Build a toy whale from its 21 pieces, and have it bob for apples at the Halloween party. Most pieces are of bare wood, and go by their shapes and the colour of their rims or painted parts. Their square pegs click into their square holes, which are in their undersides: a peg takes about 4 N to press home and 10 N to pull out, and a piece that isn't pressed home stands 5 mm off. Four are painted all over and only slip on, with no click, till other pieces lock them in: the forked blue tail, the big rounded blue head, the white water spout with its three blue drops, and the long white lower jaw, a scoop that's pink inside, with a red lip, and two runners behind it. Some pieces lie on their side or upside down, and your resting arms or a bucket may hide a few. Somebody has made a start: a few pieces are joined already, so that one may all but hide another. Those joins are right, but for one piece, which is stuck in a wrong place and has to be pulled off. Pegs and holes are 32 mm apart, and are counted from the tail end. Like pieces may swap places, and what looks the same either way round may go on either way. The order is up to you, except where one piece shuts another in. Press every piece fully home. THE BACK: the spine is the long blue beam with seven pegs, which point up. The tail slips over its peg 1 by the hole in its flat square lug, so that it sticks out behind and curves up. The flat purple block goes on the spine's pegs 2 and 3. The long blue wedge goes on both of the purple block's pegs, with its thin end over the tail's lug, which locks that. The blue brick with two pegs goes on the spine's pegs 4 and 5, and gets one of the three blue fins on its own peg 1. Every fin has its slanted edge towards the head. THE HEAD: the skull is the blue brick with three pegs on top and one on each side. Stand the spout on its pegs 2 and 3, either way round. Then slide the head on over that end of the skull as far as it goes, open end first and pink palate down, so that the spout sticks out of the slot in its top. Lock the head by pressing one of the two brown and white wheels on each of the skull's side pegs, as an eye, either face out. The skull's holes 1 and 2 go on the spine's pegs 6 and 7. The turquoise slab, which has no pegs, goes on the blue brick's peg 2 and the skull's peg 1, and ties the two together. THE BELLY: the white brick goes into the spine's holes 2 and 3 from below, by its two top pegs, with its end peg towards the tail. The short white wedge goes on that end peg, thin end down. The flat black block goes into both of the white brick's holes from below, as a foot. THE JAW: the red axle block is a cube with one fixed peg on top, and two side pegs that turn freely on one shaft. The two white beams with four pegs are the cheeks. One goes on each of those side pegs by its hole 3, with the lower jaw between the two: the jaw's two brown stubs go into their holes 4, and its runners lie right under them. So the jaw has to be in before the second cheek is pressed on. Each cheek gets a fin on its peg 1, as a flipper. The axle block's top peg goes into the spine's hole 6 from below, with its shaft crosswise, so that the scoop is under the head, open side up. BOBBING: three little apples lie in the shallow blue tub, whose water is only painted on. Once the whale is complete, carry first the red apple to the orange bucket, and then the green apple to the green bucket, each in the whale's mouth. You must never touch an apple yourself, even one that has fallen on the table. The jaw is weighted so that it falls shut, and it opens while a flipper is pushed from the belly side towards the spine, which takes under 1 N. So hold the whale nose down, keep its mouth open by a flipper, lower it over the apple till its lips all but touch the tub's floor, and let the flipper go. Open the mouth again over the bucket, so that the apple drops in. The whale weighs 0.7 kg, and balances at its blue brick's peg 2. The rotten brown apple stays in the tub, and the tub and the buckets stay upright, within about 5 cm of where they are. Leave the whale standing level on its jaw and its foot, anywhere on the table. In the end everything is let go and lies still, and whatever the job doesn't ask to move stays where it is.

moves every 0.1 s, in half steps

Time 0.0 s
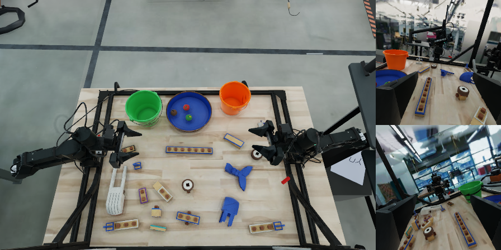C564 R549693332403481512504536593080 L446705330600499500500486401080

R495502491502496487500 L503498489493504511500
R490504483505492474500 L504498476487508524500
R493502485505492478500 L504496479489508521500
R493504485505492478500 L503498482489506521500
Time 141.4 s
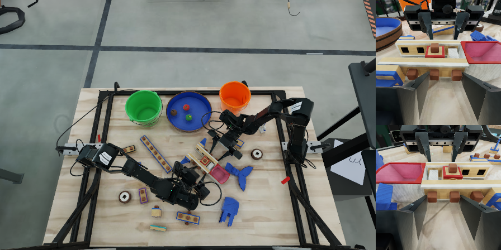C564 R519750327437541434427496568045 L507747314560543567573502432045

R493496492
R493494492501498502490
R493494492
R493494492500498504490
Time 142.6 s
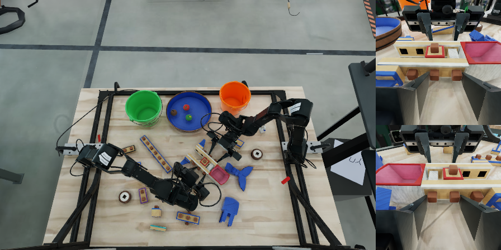C564 R518750326437541434426496568045 L506747313561543567573502432045

R500500500
R502500503500500500490
R501500506 L500500504
R502502508501502497490
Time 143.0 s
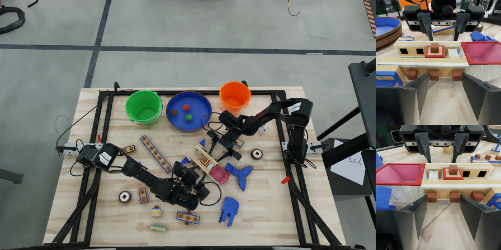C564 R518750326437541434427496568045 L507747314561543567573502432045

R501502506
hold
hold
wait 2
R504502502
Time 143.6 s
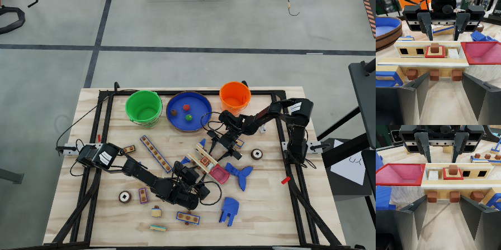C564 R519750327437542434426496568045 L507747314560543567574502432045

R505502504
R503502505
hold
hold
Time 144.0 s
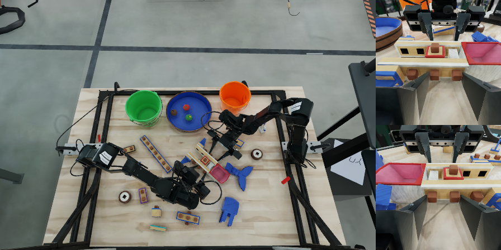C564 R519750327437542434426495568045 L507747315560543567574502432045

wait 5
R498498497 L501500502499500498490
R495496491500500500490 L503500505
R496498493501498502518 L503500505
R496498498501498502518
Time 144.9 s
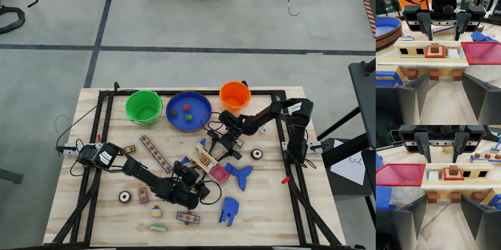C564 R519750327437542435427496568053 L507748315561543567573502432045

R499500498501500502515
R497496499
R496496498
R497496499
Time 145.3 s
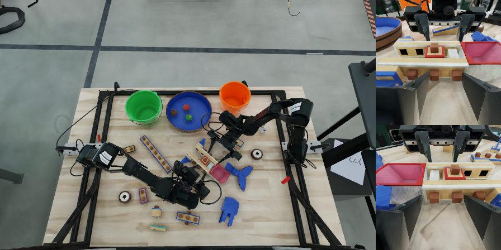C564 R519751326437542435427496568062 L507747315561543567573502432045

R497496499
R503492505
R510488513 L502498503
R515486517 L494500494
